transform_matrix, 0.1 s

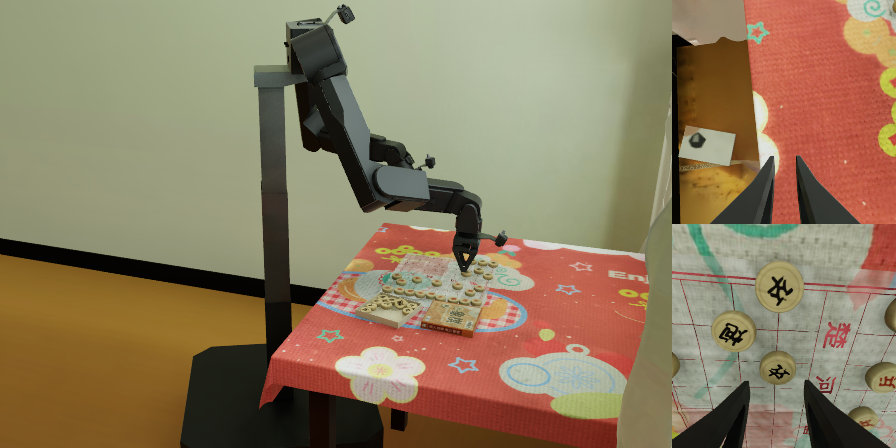R 513 -261 34, -3 1 -100, -40 -92 0, 39. L 472 104 111, 47 -31 -83, -54 -84 0, 16. Base. Camera -41 -1969 797, 11 93 -34, 99 -11 0
right matrix: 0.917 -0.398 -0.025 0.513 -0.398 -0.917 0.010 -0.261 -0.027 0.001 -1.000 0.034; gripper: 0.039
left matrix: 0.696 -0.543 0.469 0.472 -0.448 -0.840 -0.307 0.104 0.561 0.003 -0.828 0.111; gripper: 0.016
base: 0.000 0.000 0.000

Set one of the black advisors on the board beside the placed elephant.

right matrix: 0.921 -0.390 -0.004 0.515 -0.390 -0.921 0.009 -0.266 -0.007 -0.007 -1.000 0.057; gripper: 0.041
left matrix: 0.696 -0.543 0.469 0.472 -0.449 -0.839 -0.306 0.104 0.560 0.002 -0.828 0.111
